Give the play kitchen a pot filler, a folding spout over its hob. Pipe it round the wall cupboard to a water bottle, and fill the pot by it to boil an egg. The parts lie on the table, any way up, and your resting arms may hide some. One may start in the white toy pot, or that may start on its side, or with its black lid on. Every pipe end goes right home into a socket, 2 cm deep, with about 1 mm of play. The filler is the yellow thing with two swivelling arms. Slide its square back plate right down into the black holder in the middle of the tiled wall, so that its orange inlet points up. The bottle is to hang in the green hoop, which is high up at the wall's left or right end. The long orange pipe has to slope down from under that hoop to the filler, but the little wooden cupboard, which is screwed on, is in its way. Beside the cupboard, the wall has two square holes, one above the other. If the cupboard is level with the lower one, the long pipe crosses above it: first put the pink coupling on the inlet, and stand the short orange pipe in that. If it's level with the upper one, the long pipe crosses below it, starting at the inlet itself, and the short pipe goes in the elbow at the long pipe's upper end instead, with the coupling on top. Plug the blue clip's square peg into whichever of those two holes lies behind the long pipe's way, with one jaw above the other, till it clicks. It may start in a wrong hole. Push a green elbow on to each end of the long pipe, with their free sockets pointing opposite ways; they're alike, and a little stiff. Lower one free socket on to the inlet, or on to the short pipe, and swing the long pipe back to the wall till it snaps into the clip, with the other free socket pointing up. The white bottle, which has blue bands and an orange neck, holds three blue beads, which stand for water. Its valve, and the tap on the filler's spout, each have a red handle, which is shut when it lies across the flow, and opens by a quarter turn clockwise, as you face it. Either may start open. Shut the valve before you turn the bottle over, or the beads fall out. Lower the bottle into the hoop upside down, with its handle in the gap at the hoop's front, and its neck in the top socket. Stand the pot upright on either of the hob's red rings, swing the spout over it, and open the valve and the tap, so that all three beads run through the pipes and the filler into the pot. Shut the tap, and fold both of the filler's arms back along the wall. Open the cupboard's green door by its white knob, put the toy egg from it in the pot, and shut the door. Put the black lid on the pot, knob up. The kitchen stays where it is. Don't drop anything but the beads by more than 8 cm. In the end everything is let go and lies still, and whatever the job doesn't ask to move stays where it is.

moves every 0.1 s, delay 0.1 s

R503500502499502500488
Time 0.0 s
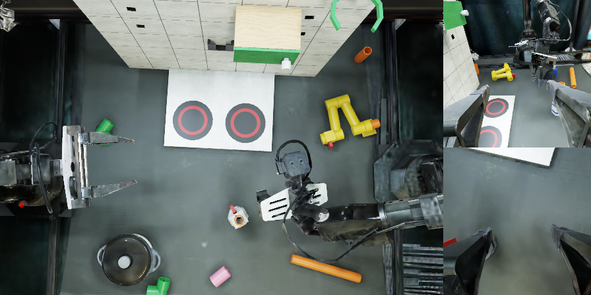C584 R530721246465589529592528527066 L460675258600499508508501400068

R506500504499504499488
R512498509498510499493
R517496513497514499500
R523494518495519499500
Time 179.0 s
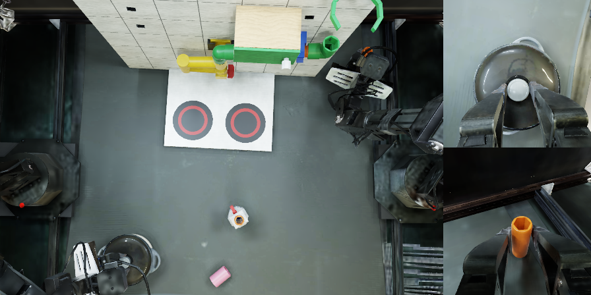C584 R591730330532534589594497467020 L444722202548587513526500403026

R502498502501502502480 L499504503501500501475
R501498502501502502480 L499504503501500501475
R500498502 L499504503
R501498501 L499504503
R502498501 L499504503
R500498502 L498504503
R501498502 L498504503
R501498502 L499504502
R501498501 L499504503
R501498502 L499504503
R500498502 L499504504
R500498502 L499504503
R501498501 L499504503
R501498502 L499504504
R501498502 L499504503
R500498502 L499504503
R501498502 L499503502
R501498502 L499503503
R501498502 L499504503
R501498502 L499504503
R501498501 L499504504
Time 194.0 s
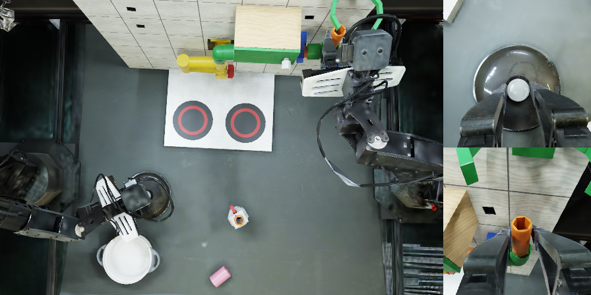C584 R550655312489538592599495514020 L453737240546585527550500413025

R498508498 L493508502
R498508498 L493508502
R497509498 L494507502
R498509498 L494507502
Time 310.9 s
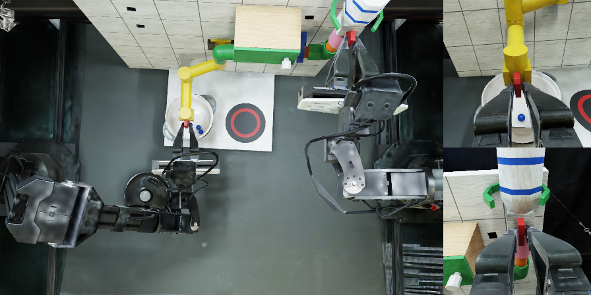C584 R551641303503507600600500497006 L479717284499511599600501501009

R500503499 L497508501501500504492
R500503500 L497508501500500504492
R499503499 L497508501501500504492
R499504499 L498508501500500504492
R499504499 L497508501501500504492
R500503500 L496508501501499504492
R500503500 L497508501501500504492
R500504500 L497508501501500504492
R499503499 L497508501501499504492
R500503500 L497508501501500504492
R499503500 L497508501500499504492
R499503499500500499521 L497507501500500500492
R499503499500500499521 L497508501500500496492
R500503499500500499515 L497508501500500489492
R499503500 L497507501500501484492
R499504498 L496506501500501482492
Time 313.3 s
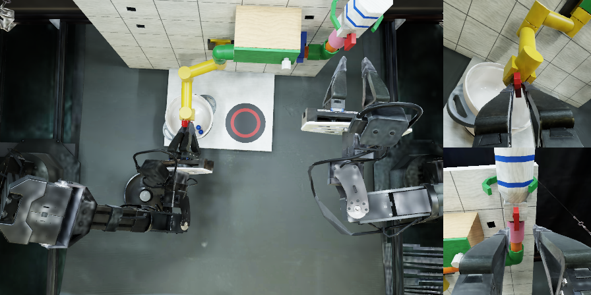C584 R553642292502507600600501498025 L479717285509510599578437499009

R514520477500494497500 L496505500500501486492
R513520481500495497500 L495506500500501490492
R511518484500496496500 L495505500500501491492
R508516487500496496500 L495506500500501492492
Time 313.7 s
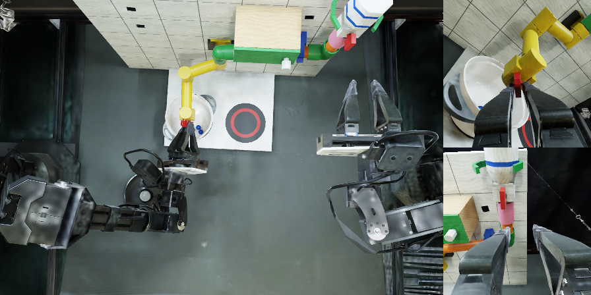C584 R559647286496508600600500504025 L479716285512509599562422499009

R507514490500497497500 L495505499500501494492
R505513491500497497500 L495505500500501496492
R505511492501498497500 L495506500500500497492
R502509494501498497500 L496506500
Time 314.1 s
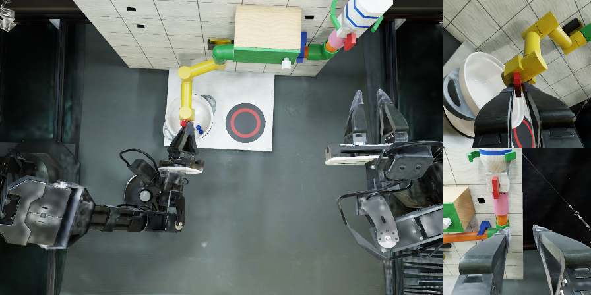C584 R561649284494508599600500506025 L479716285514508599555417499009

R502510494501498497500 L496506500500500496492
R502509493501498497500 L496505500500501491492
R503510493500498497500 L495506500500501490492
R501509494501498497500 L495506500500501488492
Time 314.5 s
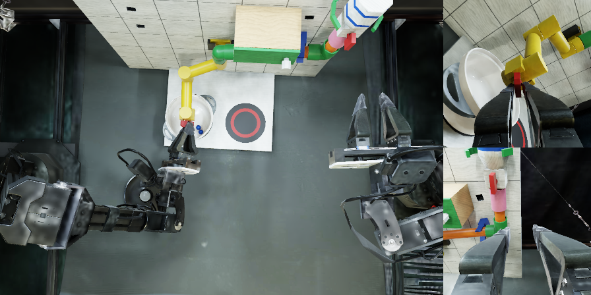C584 R562650282493508599600499507025 L479716285515507599544410500009

R500508496501499497500 L495506500500501485492
R499507497501499497500 L495506500500501483492
R499506497 L495506500501501484492
R498506497501499497500 L495507500501501484492
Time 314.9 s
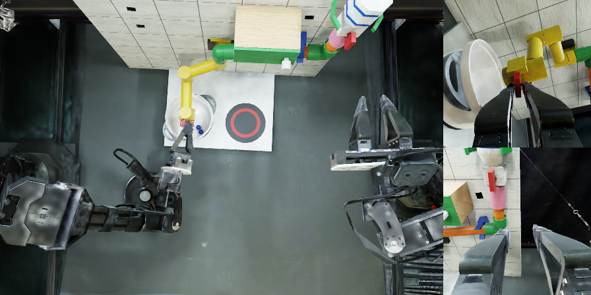C584 R563650282493508599600499508025 L479715285517505598519402502009

R498505497 L495508501501501484492
R498506497501499497500 L495508500501501488492
R498506497 L496508501502501492492
R499506497501499497500 L496509500
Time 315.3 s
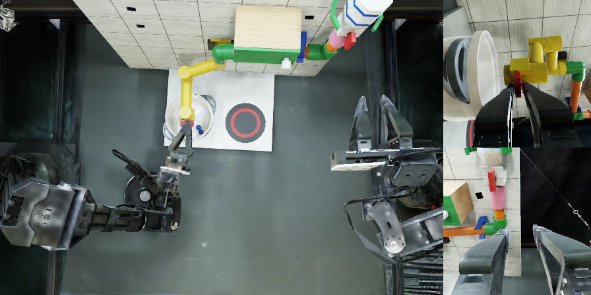C584 R563650282492508599600499508025 L479715285519502598496400502009

R498506497 L495509500
R499506497501499497500 L495508500502500504492
R498506497501499497500 L494508500501500504492
R498506498501499497500 L495508501501500504492
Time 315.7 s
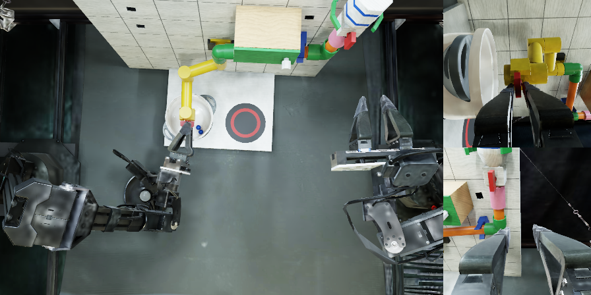C584 R563650282492508599600499508025 L479715285519501598495400502009

R498506498501499497500 L494508501502500504492
R498506498501499497500 L494508501502500504492
R499506498501499497500 L495508501502500504492
R498506497 L494508501501499504492
R498505497 L495508501501499504492
R498505498 L494508500501500504492
R498505498 L494509501501500504492
R498505498 L495508500502500504492
R498505498 L495508500501500504492
R498504498 L495508500501500504492
R499505498 L495508501501499504492
R499505498 L495508501501499504492
R498504498 L494508500501500504492
R498505498 L494509500501500504492
R498504498 L494508500501500504492
R498505498 L494508501502499504492
R498504498 L495508500501500504492
R498504498 L494508501501499504492
R498505498 L494508501501499504492
R498504498 L495509500501500504492
R498504498 L494508501502499504514
R498504498 L494508501501499504510
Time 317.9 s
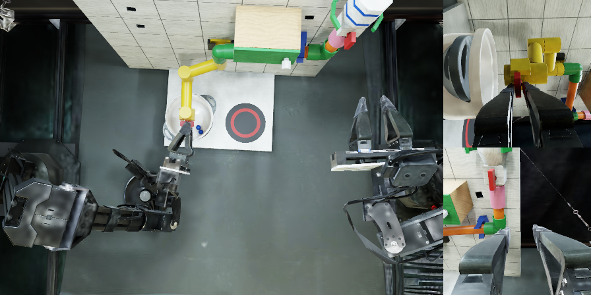C584 R563651282492508599600499508025 L479715285519501598495400502011

R498504498 L494508501501499504507
R498504498 L495508499501500504500
R498505498 L494509495501500504500
R498505498 L493507489501500504500
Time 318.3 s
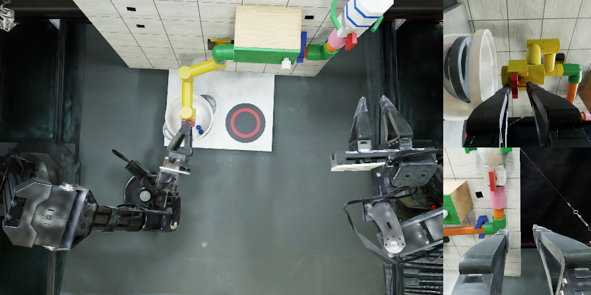C584 R563651282492508599600499508025 L478715285519501598495400502019

R498504498 L492506481501501506500
R499504498 L491505476501502507500
R498504498 L492502477500505510500
R498505498 L493500481499508513500
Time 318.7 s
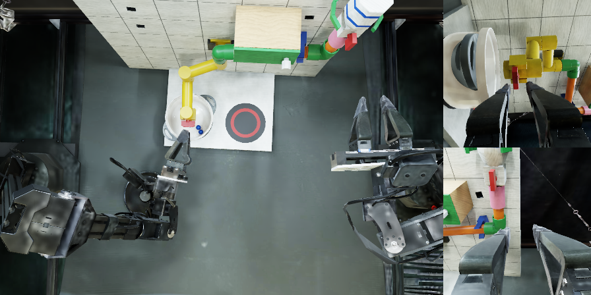C584 R563651282492508599600499508025 L477715278521502598499400502019

R498505498 L495499488499511517500
R498504498 L496500494499513519500
R499504498 L497500498500514520500
R498505498 L497501498500515521500
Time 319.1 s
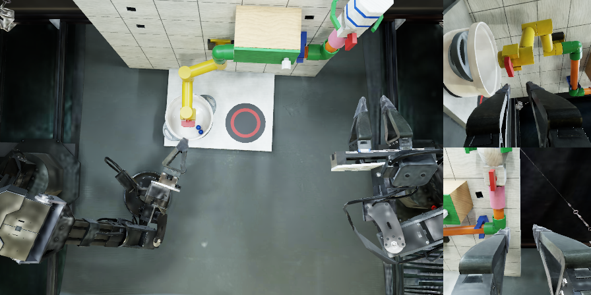C584 R563651282492508599600499508025 L478713275534510594517401504019

R498504498 L497501498501516520500
R499504498 L496501498502517520500
R498505498 L494503500504517520500
R498505498 L493504501505517520500
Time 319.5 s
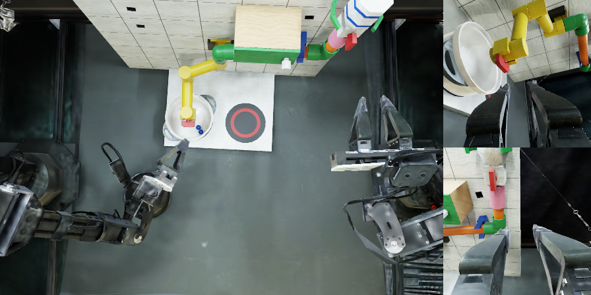C584 R563651282492508599600499508025 L478710273549518585536407498019

R498504498 L493505502506516519500
R498504498 L493506502507516519500
R498504498 L492506503508517518500
R498504498 L492507503509517518500
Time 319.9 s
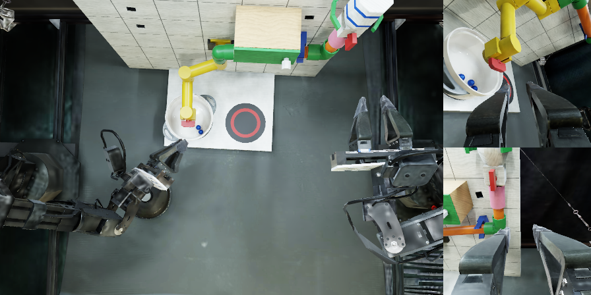C584 R563651282492508599600498508025 L478709273563523574552417481019

R498504498 L492508504510517517500
R499504498 L492509503511517516500
R499503499 L491509503511517515500
L491510503512518515500
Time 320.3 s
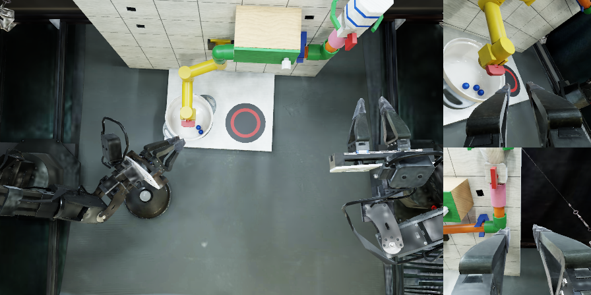C584 R562651281492508599600497508025 L477708274573525564557427464019

L491512504513518515500
L491513505514518514500
L490513505514517513500
L490514504515518513500
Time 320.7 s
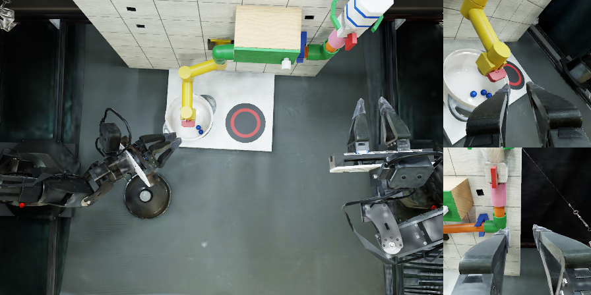C584 R562652281492508599600497508025 L475708275582525551555440442019

L491515504515518512500
L491516506515518510500
L491516507515517509540
L491518506515517508540
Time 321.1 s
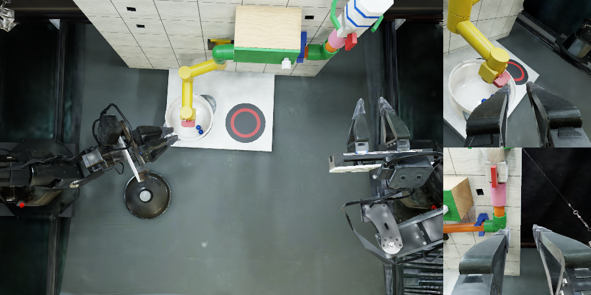C584 R562652281492508599600496509025 L473709278590523536543459419040

L492518506515518507533
L492519506515518506514
L492520507514517505505
L493521507513517504500
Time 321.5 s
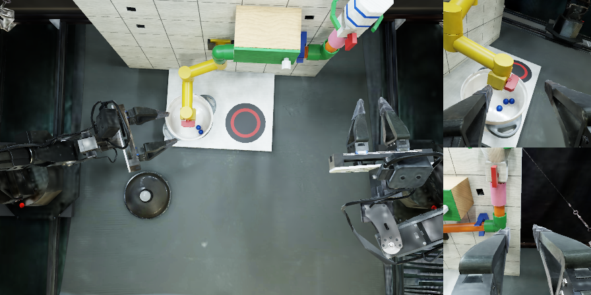C584 R562652281492508599600496509025 L472710280595520524528476407063

L494521507513517502500
L496518509513516500500
L498514506508511499500
L499513505506509499500
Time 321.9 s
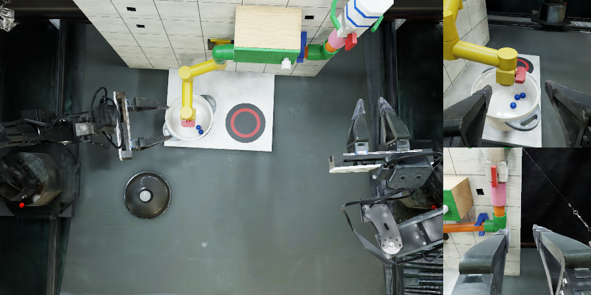C584 R562652281492508599600496509025 L470713283598517509511492401064

L501514505505508500500
L501514507505507499500
L502514507504506500500
L503514505503505500500
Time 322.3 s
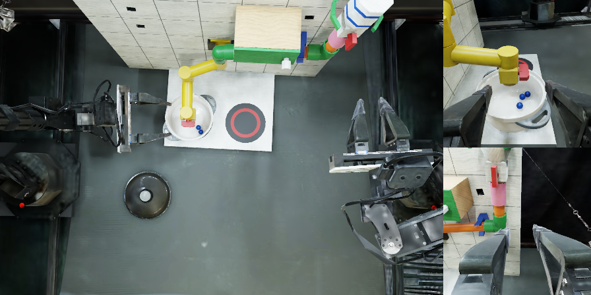C584 R562652281492508599600496509025 L471715285599513501500501400064

L502513503501503500500
L502512502
L502511502
L501510501
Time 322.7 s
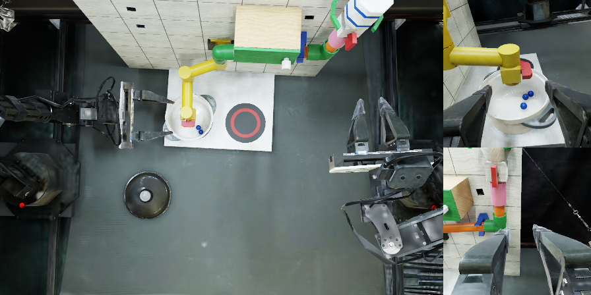C584 R562652281492508599600496509025 L472716286599512498497504400064

L500510500
L500509499
L500509499
L500509499
L499510500498499502500
L500509499
L500507499
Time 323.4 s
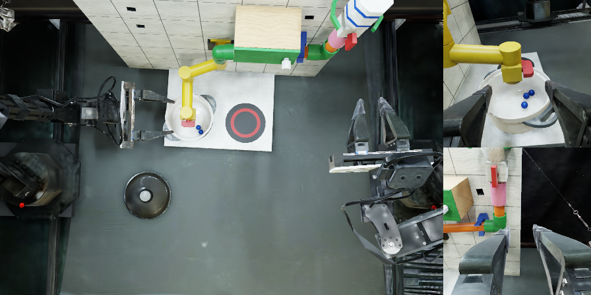C584 R562652281492508599600496509025 L472717286599513498498504400064

L500507498
L500506499
L499506499
L499505499
L499506498
L500505498
L500506498
L499506498
L499506499
L500506498
L500506499
L500506498
L500505498
L499505499
L499506499
L500505499
L500505499
L502506498
L504505498
L510506498
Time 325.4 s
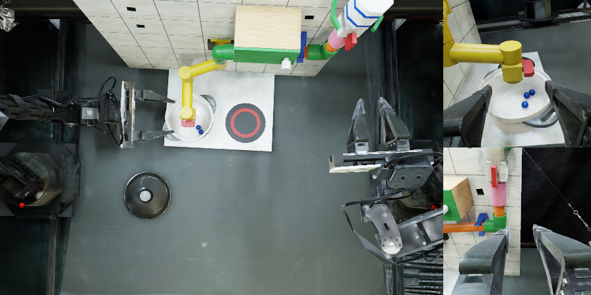C584 R562652281492508599600496509025 L472717286599512498498504400064

L515506498498500502500
L511507498497500502500
L510507498497500502500
L510507500498499502500
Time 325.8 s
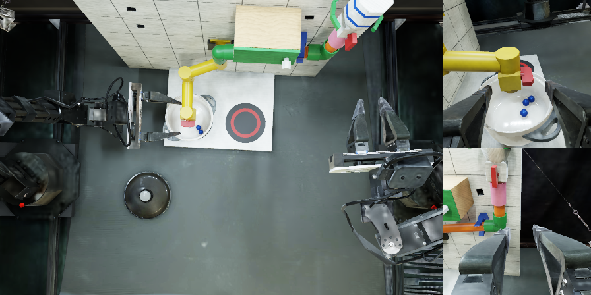C584 R562652281492508599600496509025 L476717285599513498497504400064

L510507500498499502500
L509507497497500502500
L508507499497499502500
L508506500498499502500
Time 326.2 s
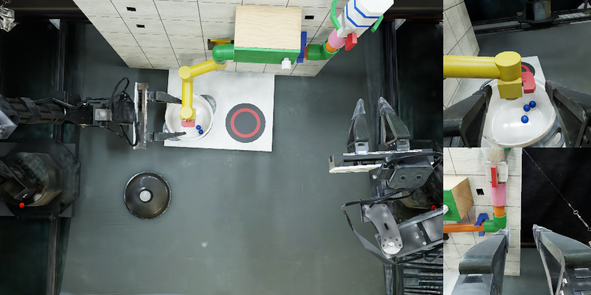C584 R562652281492508599600496509025 L480717285599513498497504400064

L507507499498500502500
L506507499498500502500
L504507499497499502500
L503506499
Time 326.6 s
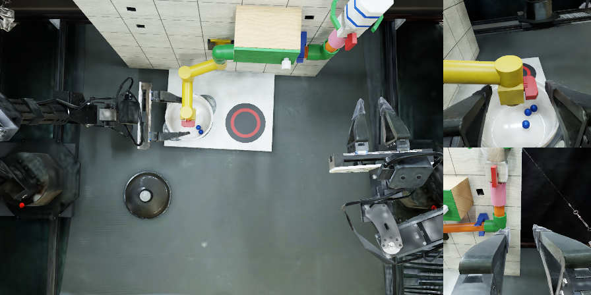C584 R562652281492508599600496509025 L482717285599514498497503400064

L501506500
L501507500498500501460
L500506500499500501460
L500506499498500501460
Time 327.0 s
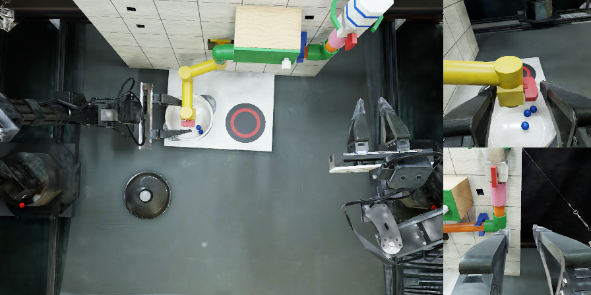C584 R562652281492508599600496509025 L482718285599514498497503400043

L500505499499500501460
L500505500499499501460
L500506500498499501460
L500507499
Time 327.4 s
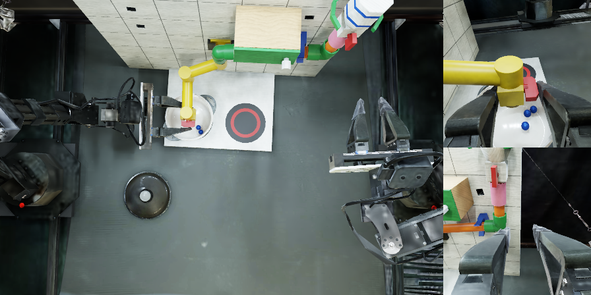C584 R562652281492508599600496509025 L482718285599514498498503400043

L500505500
L500506499
L499506499
L499506500
L500505500
L499506499
L499506499
L500506500
L499506499
L500505499
L500505500
L500506499
L499506499
L500505499
L499506499
L500506500
L500505500
L500505500
L499506500
L499506499
L499506499
L500505499
L500505499
L500505499
L502506500499497501490
L503506501498494501490
L507506503498488501490
L509507505498483501490
L512508506498480502490
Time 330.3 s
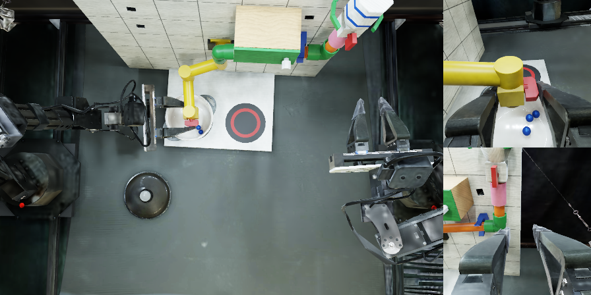C584 R562652281492508599600496509025 L485717286599513509509502400042

L512508507498478502490
L512508510497477501490
L512509511497476501490
L512509515498476502490
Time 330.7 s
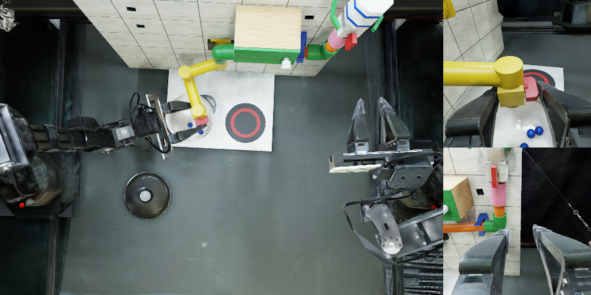C584 R562652281492508599600496509025 L492717288592513536536501407042

L511509516497476502490
L510509518497476502490
L509510517498476502490
L508510518498476502490
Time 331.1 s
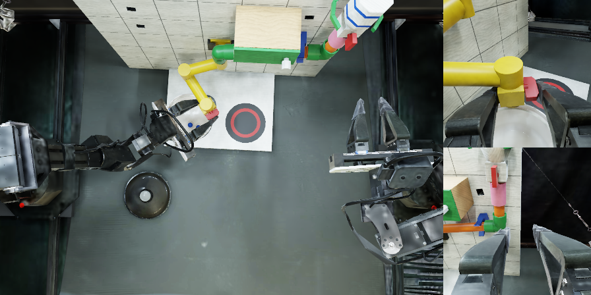C584 R562652281492508599600496509025 L496717293581513557557500418042

L508509518498476501490
L507509520498476501490
L507508519498477501490
L505508520498477501490
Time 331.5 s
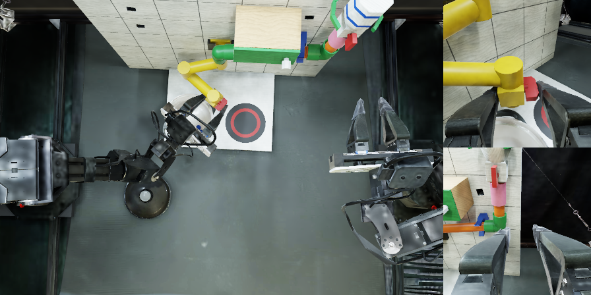C584 R562652281492508599600496509025 L500716299563513577577498437042

L505509520498477501490
L504508520498477501490
L503508521498477501490
L502508520498478501490
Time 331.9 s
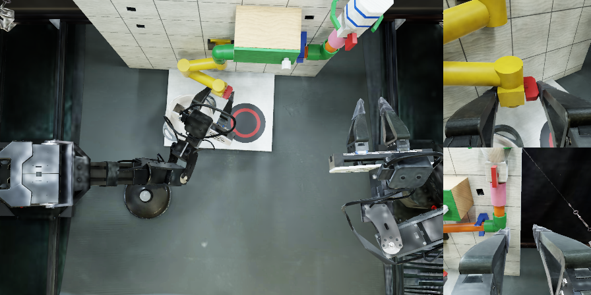C584 R562652281492508599600496509025 L502716306540513591592496460042

L501508518498480501490
L500508515498484501490
L499508513499487502490
L499508513499489501490
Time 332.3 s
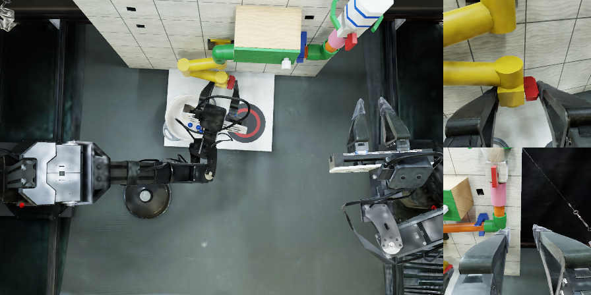C584 R562652281492508599600496509025 L502716312520514597598495481042

L499508513499490502490
L499507512499490501490
L499508510499493502490
L499507508499494501490
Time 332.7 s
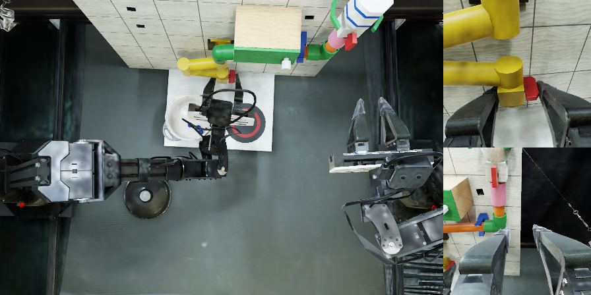C584 R562652281492508599600496509025 L502716314510514598599495491042

L499507509499493502490
L499508508499495502490
L499508506499498502490
L499507503
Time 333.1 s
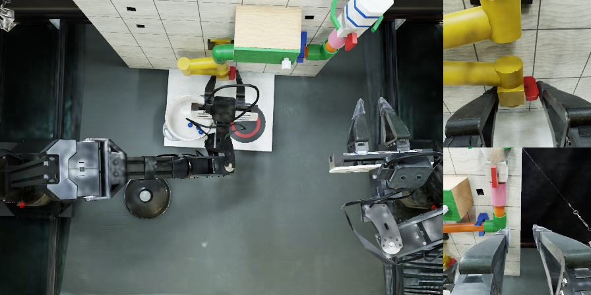C584 R562652281492508599600496509025 L502716316505514599600494495042

L498508504
L498508504
L499507503
L499507503
L499507503
L499507503
L498507503499499501514
L498507503500499501514
L498506503500499500512
L500500501
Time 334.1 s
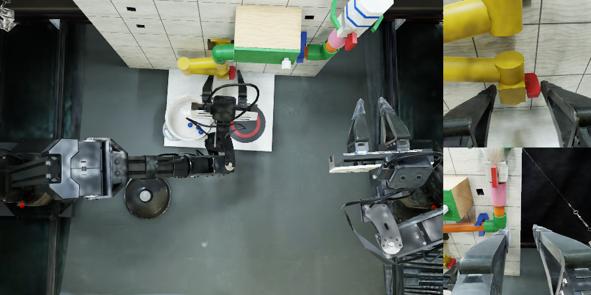C584 R562652281492508599600496509025 L502718316505515599600496496055

L500498496
L500497491
L500494481502501500500
L501492472502503501500
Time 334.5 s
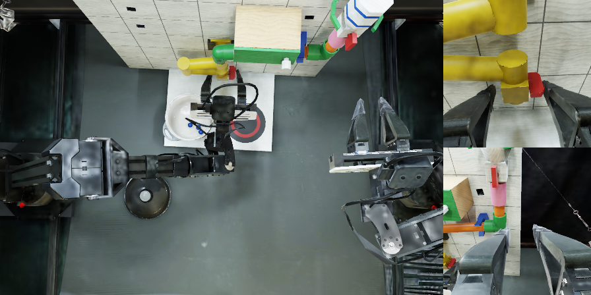C584 R562652281492508599600496509025 L501717314504514599600496497055

L503486466502506505500
L503479465502507508500
L504470469504509512500
L505466472504511515500
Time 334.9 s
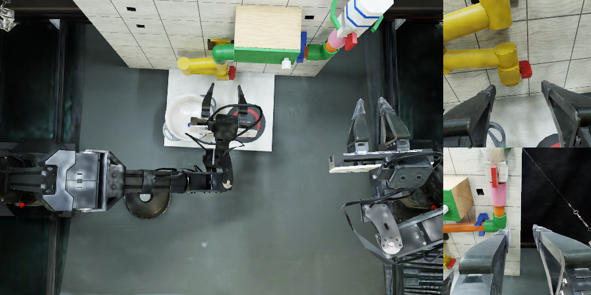C584 R562652281492508599600496509025 L502714304509513599599507490055

L505464476505513516487
L506463478506514516487
L506464480507514516492
L505465482507513517500
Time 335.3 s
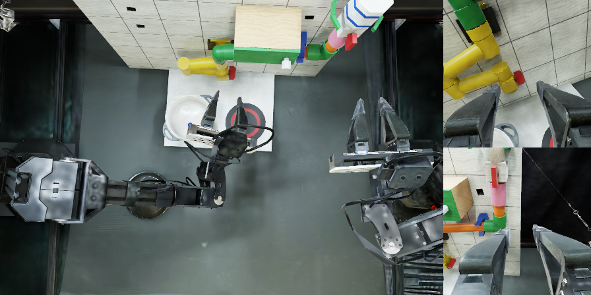C584 R562652281492508599600496509025 L504703297521511597593530477042

L505465484508513516500
L505466485508514516500
L505466487509514516500
L505467489509513516500
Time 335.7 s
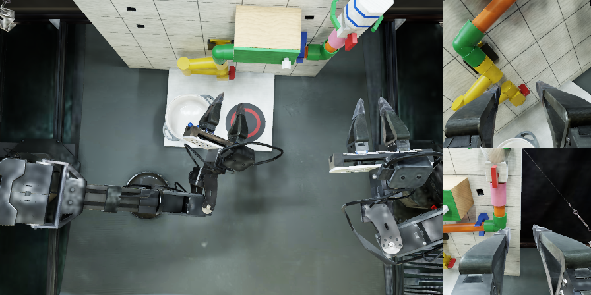C584 R562652281492508599600496509025 L506692292535508593577555467042

L506467490510513516500
L506468491510513515500
L506468492511513515500
L506469494511513515500
